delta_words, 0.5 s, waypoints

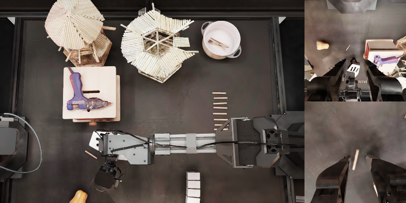R -85 858 2, 2 100 0, -96 2 29, 25. L -320 625 11, 26 97 1, -3 -1 100, 32. Camera 871, 1 99 16, 100 -1 0

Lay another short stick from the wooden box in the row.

R left 1 tipaway 0 close 25 L right 0 tipaway 0 open 1
